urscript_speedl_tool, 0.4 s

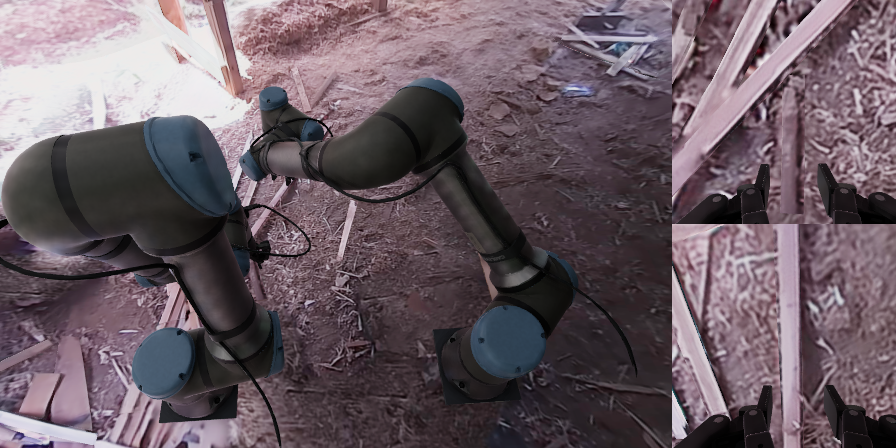R -191 1019 757, -4 100 -9, 91 0 -42, 47. L -252 1001 443, 1 100 -3, 94 0 35, 45. Camera 1114, -1 87 50, 100 2 0

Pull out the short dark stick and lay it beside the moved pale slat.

speedl(in_tool([0.011, -0.012, 0.138, 0.00, 0.00, -0.05]), a=5) # right
rq_move(120) # right
speedl(in_tool([0.000, 0.000, 0.000, 0.00, 0.00, 0.00]), a=5) # left
rq_move(124) # left
